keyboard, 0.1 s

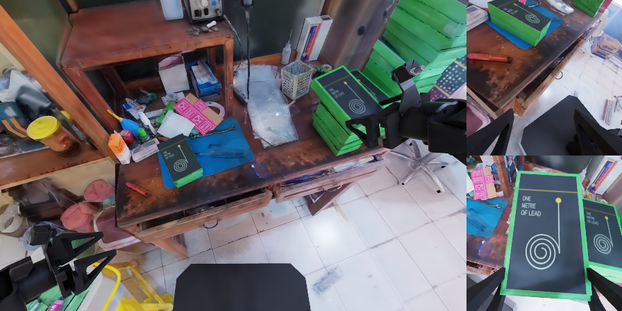R 283 339 310, -32 61 72, 86 -13 49, 79. L -294 497 74, 64 50 59, 76 -30 -57, 68. Base. Camera 581, -1 85 53, 100 1 0

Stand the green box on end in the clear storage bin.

R> a27 f6 s11 i5 q5 l1 x5
